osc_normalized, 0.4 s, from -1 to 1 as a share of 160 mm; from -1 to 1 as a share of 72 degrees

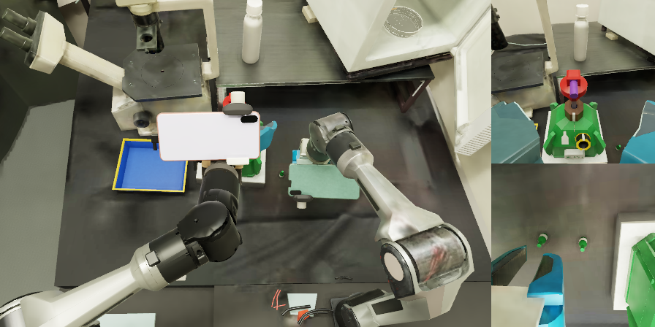R 358 -238 61, 17 -5 -98, 24 97 -1, 21. L 374 -36 303, 90 -18 -40, -20 -98 0, 30. Camera -2 10 846, 45 -10 -89, -12 -99 5

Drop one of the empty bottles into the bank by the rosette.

[0.003, -0.002, -0.094, 0.000, 0.000, 0.000, 0.69, 0.000, 0.000, 0.000, 0.000, 0.000, 0.000, 0.54]
